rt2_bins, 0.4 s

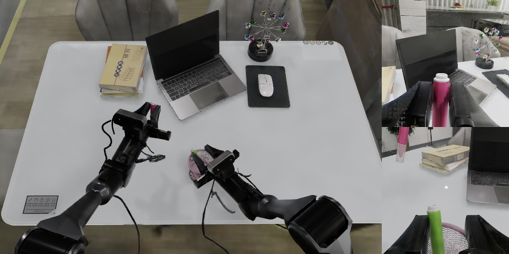R 373 -21 115, 78 59 -20, 60 -80 -1, 32. L 463 121 236, 93 -35 -11, -36 -93 0, 14. Camera 11 29 955, 48 -2 -88, -3 -100 1

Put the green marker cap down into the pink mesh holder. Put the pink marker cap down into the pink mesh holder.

0 121 114 146 127 129 128 165 112 97 127 133 125 112 234
